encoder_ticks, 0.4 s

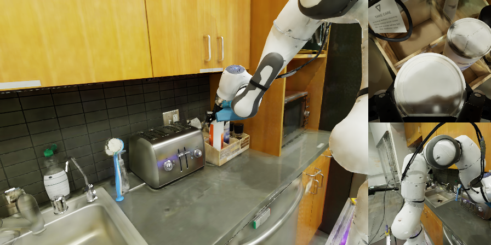R joints -39 13 16 -126 -49 173 53, 636 -229 201, 53 -28 -80, -51 -86 -4, 77. Camera 19 512 485, 73 -63 -26, -66 -75 -7
1600,2191,2227,612,1493,4016,2646,77

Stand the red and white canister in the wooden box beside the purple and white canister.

1639,2251,2199,665,1457,3986,2671,37
